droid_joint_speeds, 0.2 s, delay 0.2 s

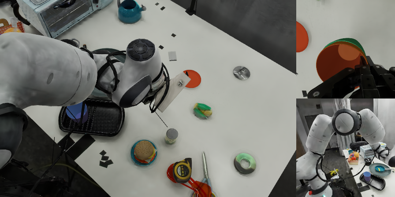R joints -35 38 9 -109 -11 160 -89, 611 -297 116, 20 -9 -98, -92 32 -21, 4. Camera 192 -431 929, 43 17 -88, 39 -92 1

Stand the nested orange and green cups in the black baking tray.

[0.06, -0.34, 0.02, -0.52, -0.01, 0.18, 0.19, 1.00]
